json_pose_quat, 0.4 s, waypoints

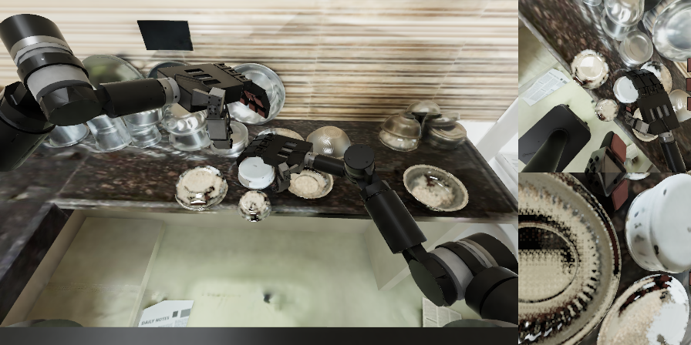R 672 -35 12, -35 79 -51, 92 17 -35, 114, tips -35 86 167, 61 206 223, 56 234 200, 54 253 168. L 564 77 306, -21 -80 -56, -90 -6 43, 117, tips -33 -91 164, 57 -218 211, 52 -244 186, 48 -260 152. Base. Camera 110 1 685, 66 1 -75, 0 -100 -1
{"right": {"position": [0.672, -0.035, 0.012], "rotation": [0.461, -0.618, -0.611, -0.176], "gripper": 0.114, "thumb": [-0.035, 0.086, 0.167], "index": [0.061, 0.206, 0.223], "middle": [0.056, 0.234, 0.200], "ring": [0.054, 0.253, 0.168]}, "left": {"position": [0.564, 0.077, 0.306], "rotation": [0.433, 0.707, -0.530, 0.175], "gripper": 0.117, "thumb": [-0.033, -0.091, 0.164], "index": [0.057, -0.218, 0.211], "middle": [0.052, -0.244, 0.186], "ring": [0.048, -0.260, 0.152]}, "base": [0.000, 0.000, 0.000]}

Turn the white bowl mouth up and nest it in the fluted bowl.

{"right": {"position": [0.679, -0.021, 0.014], "rotation": [0.470, -0.589, -0.618, -0.224], "gripper": 0.099, "thumb": [-0.035, 0.086, 0.165], "index": [0.033, 0.196, 0.216], "middle": [0.020, 0.219, 0.190], "ring": [0.020, 0.238, 0.159]}, "left": {"rotation": [0.434, 0.707, -0.531, 0.175]}}
